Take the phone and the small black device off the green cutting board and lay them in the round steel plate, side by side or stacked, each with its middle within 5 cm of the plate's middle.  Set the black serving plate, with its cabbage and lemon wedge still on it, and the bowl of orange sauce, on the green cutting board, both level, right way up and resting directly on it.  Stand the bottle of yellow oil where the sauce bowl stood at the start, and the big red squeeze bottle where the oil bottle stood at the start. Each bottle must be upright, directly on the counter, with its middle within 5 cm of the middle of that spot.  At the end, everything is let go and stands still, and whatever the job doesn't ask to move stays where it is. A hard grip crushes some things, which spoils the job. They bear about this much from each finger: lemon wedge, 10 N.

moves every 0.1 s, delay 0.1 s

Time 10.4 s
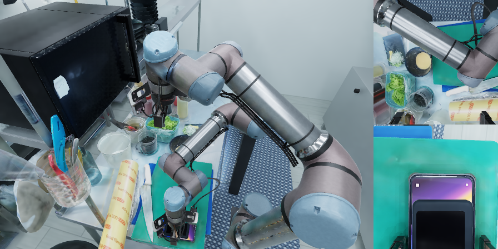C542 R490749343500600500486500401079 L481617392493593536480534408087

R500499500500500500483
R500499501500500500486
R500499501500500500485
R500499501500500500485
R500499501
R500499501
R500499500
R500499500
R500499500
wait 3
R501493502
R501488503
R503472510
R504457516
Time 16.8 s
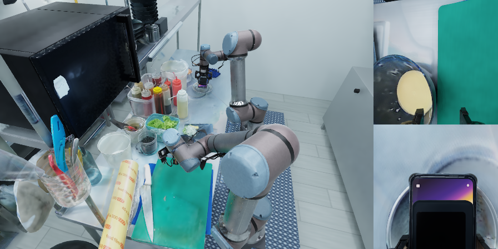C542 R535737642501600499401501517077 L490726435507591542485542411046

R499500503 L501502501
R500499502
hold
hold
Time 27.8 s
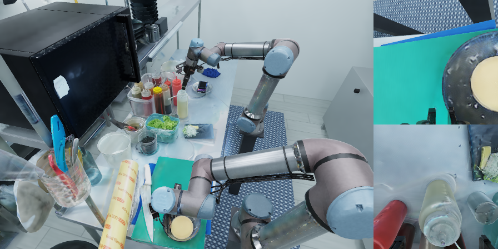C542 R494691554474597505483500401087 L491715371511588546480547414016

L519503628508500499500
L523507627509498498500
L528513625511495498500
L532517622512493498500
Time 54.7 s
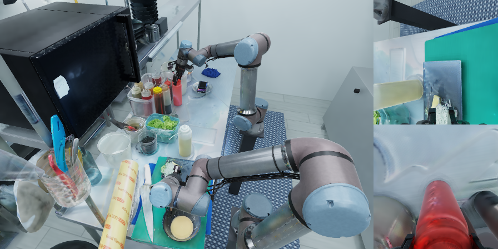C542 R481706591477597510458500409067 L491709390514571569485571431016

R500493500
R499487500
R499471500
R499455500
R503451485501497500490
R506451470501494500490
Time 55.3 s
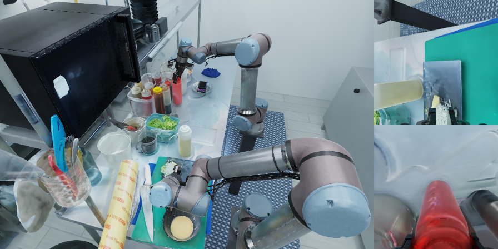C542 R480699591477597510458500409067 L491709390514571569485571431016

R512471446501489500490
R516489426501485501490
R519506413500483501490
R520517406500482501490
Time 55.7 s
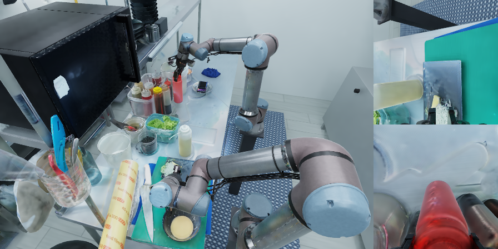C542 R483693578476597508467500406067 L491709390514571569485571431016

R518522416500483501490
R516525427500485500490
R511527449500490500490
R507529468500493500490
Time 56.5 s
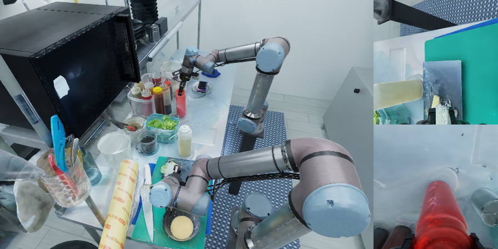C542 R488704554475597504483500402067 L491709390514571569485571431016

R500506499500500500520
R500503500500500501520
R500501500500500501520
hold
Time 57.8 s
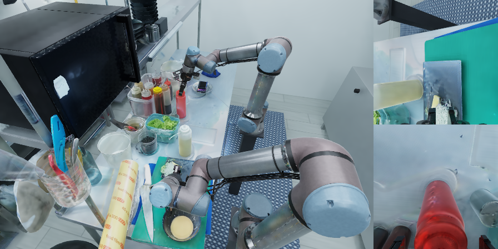C542 R490699553474596504483500402087 L491709390514571569485571431016

R528430494
R536427492
R542432490
R545437489
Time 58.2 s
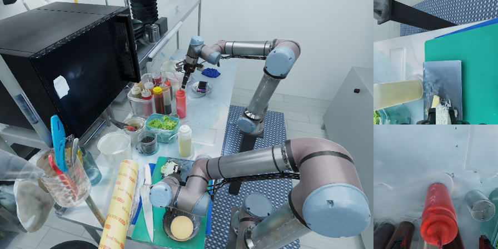C542 R497683552474596504483500402087 L491709390514571569485571431016

R539451490
R532462492
R521475495
R513485497
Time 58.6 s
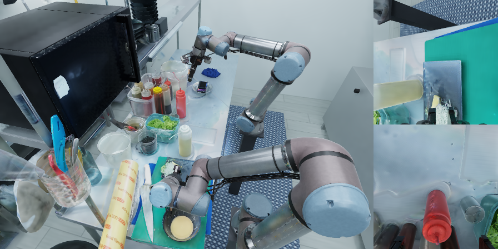C542 R506672550474596504483500402087 L491709390514571569485571431016

R506492498
R503496499
R501498499
hold
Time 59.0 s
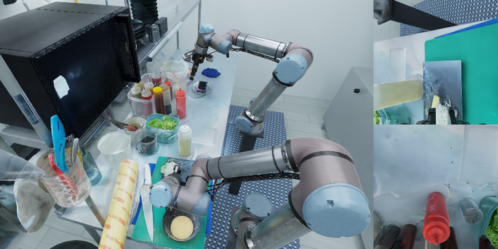C542 R507670549474596504483500402087 L491709390514571569485571431016

hold
hold
hold
hold
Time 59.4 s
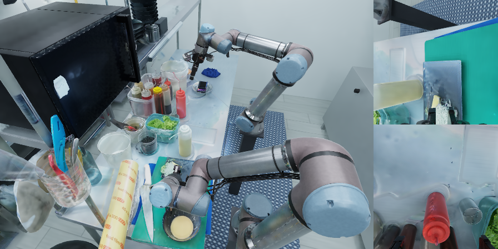C542 R508669549474596504483500402087 L491709390514571569485571431016

hold
hold
hold
hold
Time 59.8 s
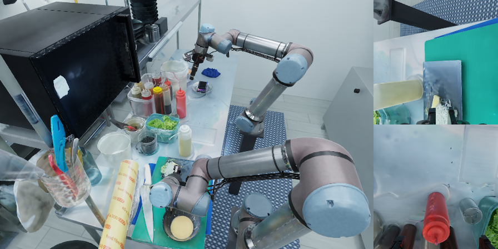C542 R507669549474597504483500402087 L491709390514571569485571431016

hold
hold
hold
hold
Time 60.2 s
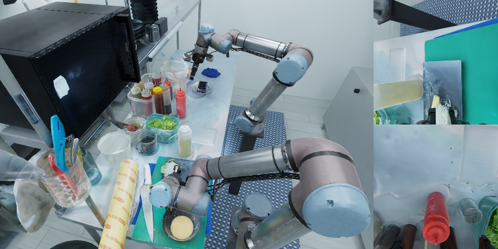C542 R507670549474597504483500402087 L491709390514571569485571431016

done
